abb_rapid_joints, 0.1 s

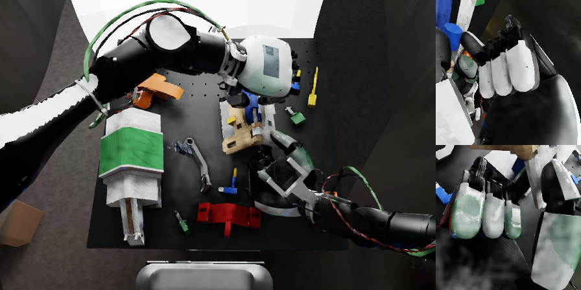R joints -49 -60 44 51 12 87, 422 -78 86, 100 1 -9, 7 -64 76, 9, tips 41 88 66, 43 57 73, 23 76 1, 39 72 -12, 53 71 -25. L joints 7 -91 95 118 -46 -29, 482 -46 113, -36 -4 -93, 11 -99 0, 14, tips 34 -92 74, 36 -56 80, 15 -76 10, 30 -76 -4, 44 -76 -15. Camera 144 0 700, 39 3 -92, 2 -100 -3
T_ROB_R: MoveAbsJ [-49.4,-60.4,43.9,51.4,12.4,87.1], vmax, fine, tool0;
T_ROB_R: g_MoveTo 9.1;
T_ROB_R: Set_thumb [40.6,87.7,65.6];
T_ROB_R: Set_index [43.0,56.6,73.2];
T_ROB_R: Set_middle [23.1,75.8,0.5];
T_ROB_R: Set_ring [38.8,72.3,-11.8];
T_ROB_R: Set_little [53.2,71.1,-24.9];
T_ROB_L: MoveAbsJ [6.9,-91.0,95.4,117.9,-45.7,-28.8], vmax, fine, tool0;
T_ROB_L: g_MoveTo 14.3;
T_ROB_L: Set_thumb [34.0,-92.4,73.6];
T_ROB_L: Set_index [35.9,-56.0,80.1];
T_ROB_L: Set_middle [14.8,-76.4,9.9];
T_ROB_L: Set_ring [30.5,-76.3,-3.8];
T_ROB_L: Set_little [43.9,-76.4,-14.8];

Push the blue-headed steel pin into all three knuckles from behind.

T_ROB_R: g_MoveTo 0.0;
T_ROB_R: Set_thumb [40.7,87.8,65.5];
T_ROB_R: Set_index [43.0,56.5,73.2];
T_ROB_L: MoveAbsJ [7.0,-90.2,93.5,118.7,-44.8,-29.7], vmax, fine, tool0;
T_ROB_L: g_MoveTo 0.0;
T_ROB_L: Set_thumb [34.0,-92.5,73.7];
T_ROB_L: Set_index [35.9,-55.8,80.2];
